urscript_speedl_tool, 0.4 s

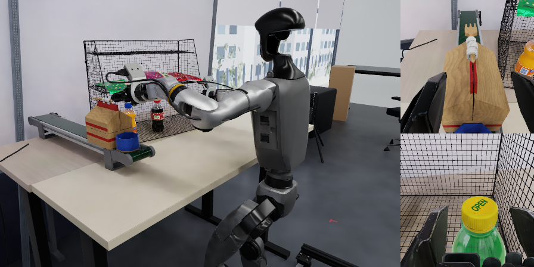R -9 293 1425, -64 18 74, 76 1 65, 56. L -248 199 954, -75 25 61, 64 0 77, 55. Camera 443, 0 32 95, 100 -1 0

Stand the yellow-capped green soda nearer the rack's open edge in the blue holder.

speedl(in_tool([-0.001, -0.002, 0.000, -0.01, -0.01, 0.00]), a=5) # right
rq_move(80) # right
speedl(in_tool([0.001, -0.001, 0.000, 0.00, 0.00, 0.00]), a=5) # left
rq_move(80) # left
